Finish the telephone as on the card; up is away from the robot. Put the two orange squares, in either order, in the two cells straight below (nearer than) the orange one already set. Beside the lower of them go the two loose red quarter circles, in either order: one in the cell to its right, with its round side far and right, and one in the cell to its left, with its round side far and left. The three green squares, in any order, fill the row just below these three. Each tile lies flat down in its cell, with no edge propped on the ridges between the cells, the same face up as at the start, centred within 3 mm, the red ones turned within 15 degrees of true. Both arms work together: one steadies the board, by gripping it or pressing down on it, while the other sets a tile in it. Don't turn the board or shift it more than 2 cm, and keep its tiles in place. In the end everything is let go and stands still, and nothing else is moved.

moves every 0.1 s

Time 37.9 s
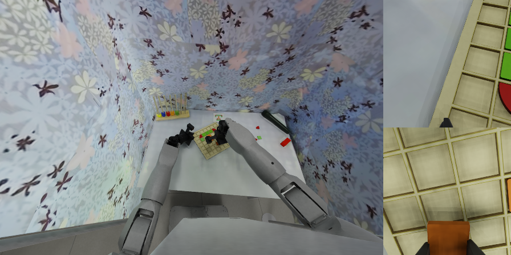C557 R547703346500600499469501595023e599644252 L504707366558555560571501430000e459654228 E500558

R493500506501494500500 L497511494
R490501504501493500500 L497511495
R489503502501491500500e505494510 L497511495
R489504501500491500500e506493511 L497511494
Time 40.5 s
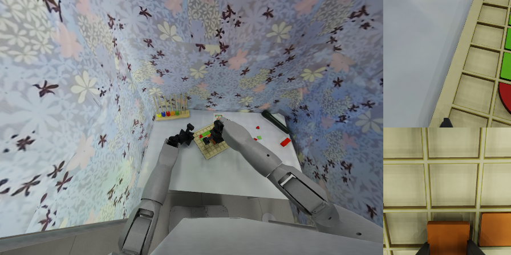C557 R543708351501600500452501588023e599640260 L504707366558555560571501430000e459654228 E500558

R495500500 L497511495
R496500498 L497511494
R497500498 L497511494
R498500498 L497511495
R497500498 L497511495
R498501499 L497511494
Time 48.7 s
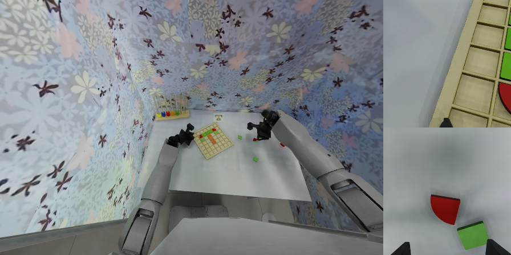C557 R614699355501600500529500596049e632627250 L504707366558555560571501430000e459654228 E500558

R503508499499505501500 L497511494
R502504502500503501500 L497511494
R501504502 L497511494
R500506501e500499501 L497511495
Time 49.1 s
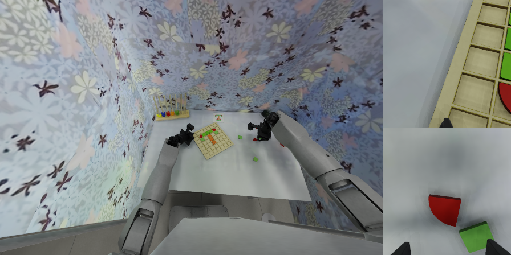C557 R615702355500600500532500595049e631628250 L504707366558555560571501430000e459654228 E500558

R498508501 L497511495
R500507500 L497511494
R500503501 L497511494
L497511495
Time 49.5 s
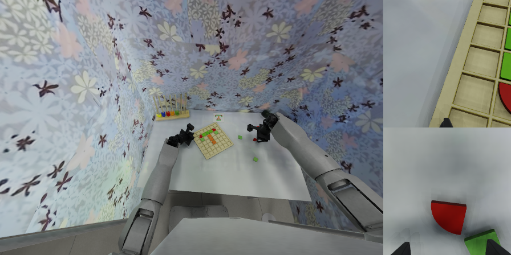C557 R615704355501600499533501595049e631628250 L504707366558555560571501430000e459654228 E500558

R498500501 L497511494
L497511494
L497511494
L497511494
L497511495
L497511494
L497511494
L497511495
L497511494
L497511494
L497511494
R497503502 L497511494
R493507503 L497511494
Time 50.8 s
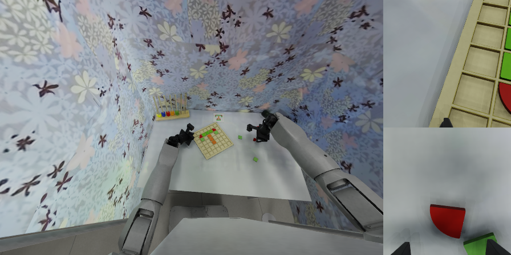C557 R615705355500600499533501594049e630628250 L504707366558555560571501430000e459654228 E500558

R491509504 L497511494
R489510503 L497511495
R494510501 L497511494
R498509500 L497511494
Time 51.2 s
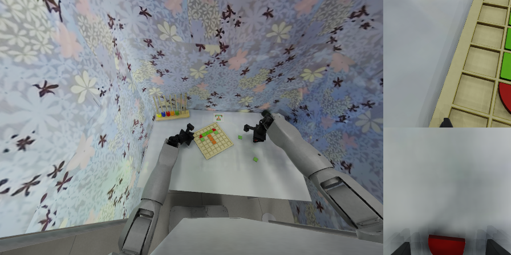C557 R611708356499600499533501594049e627630252 L504707366558555560571501430000e459654228 E500558

R501507500 L497511494
R501507499 L497511494
R501504499 L497511495
R500503500 L497511494
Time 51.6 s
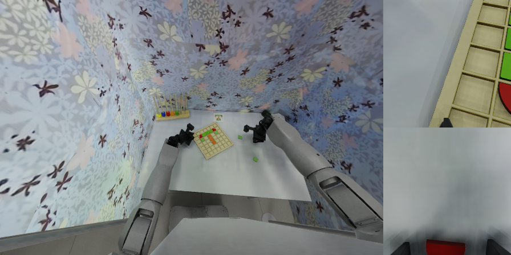C557 R612710356500600499533501594049e627630252 L504707366558555560571501430000e459654228 E500558

R500503500501500499467 L497511494
R500503500501500499467 L497511494
R500502500501500499480 L497511494
R500501498499500500494 L497511494
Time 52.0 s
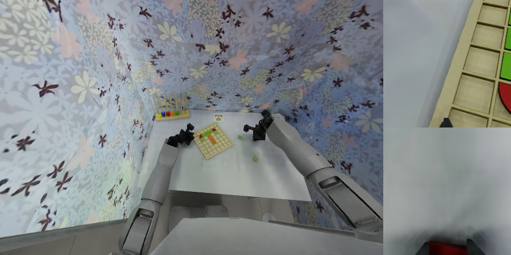C557 R612710357500600501533499594023e626630252 L504707366558555560571501430000e459654228 E500558

R500501499499500500494 L497511494
R500501499500500500494 L497511495
R500500498500500500504 L497511495
R500497499 L497511494
R501495498 L497511494
R500493499 L497511494
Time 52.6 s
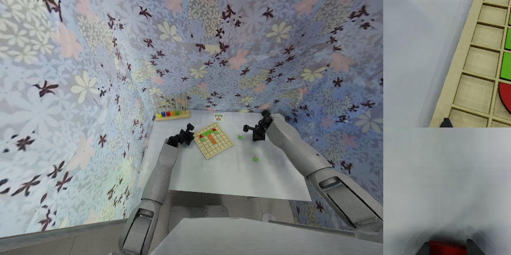C557 R611709357500600500532500595023e627630252 L504707366558555560571501430000e459654228 E500558

R501491500500494500500 L497511495
R501490501500487500500 L497511494
R499489500500483499500 L497511494
R499487502501483499500 L497511495
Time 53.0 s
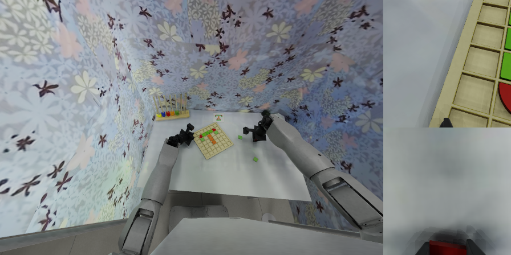C557 R610708355500600498515501599023e629629252 L504707366558555560571501430000e459654228 E500558

R496487503501482500500 L497511494
R494490501501482500500 L497511494
R491493498501482500500 L497511494
R489495497501482500500 L497511495
